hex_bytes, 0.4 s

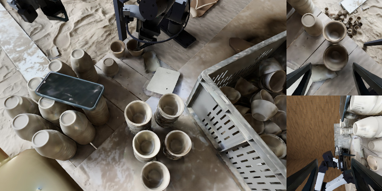R -253 367 479, 70 0 -71, 2 100 2, 68. L -12 491 485, -45 89 -3, -5 0 100, 82. Camera 574, 0 89 45, 100 0 0

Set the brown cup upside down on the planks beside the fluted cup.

8008008008008008004DD7F680581380C8027FA2A4
